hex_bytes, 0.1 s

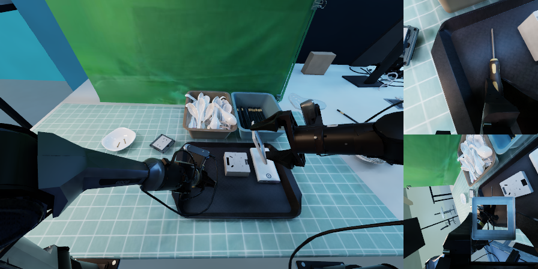R 165 289 252, -67 59 46, 49 81 -32, 87. L -3 500 262, 17 87 46, 92 2 -38, 22. Camera 521, 2 73 68, 100 -2 0

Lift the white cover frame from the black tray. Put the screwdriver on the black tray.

8007F77F082180483F3207FF7F7800800800800D90
